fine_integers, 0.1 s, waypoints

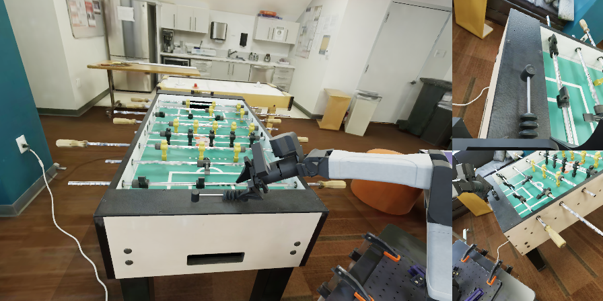R 528 183 174, 63 57 -53, 78 -48 41, 52. Camera 162 610 607, 64 -60 -47, -63 -76 11
52806,18280,17444,-21580,-15340,-14648,5233

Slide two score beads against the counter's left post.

54055,19212,15714,-21724,-15272,-14600,5388
